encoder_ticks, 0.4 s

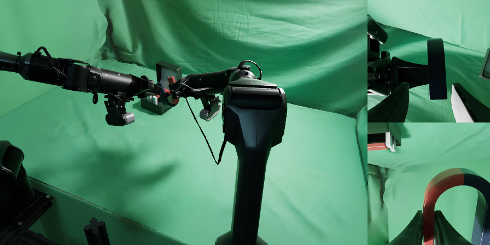R joints 20 110 -81 77 51 80, 389 30 202, 19 90 -40, -97 23 6, 9. L joints -53 74 -51 64 28 81, 300 59 229, 78 -38 -49, 20 90 -38, 39. Camera -304 -330 655, 72 35 -60, 44 -90 1
2272,3298,1124,2926,2631,2957,9,1446,2886,1471,2778,2368,2975,39

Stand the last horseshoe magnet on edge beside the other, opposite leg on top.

2275,3291,1121,2929,2637,2959,0,1448,2886,1473,2779,2374,2975,40
